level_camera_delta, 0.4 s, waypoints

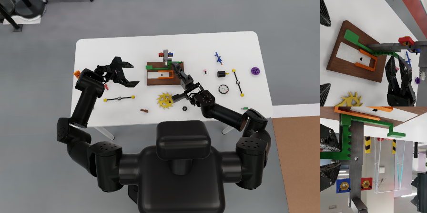R 68 1141 620, -53 3 85, -4 -100 2, 22. L -132 1154 558, 76 59 27, 35 -2 -94, 95. Camera 1250, -1 95 30, 100 1 0

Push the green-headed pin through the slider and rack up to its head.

R521499469500500500501 L500500500500500500500
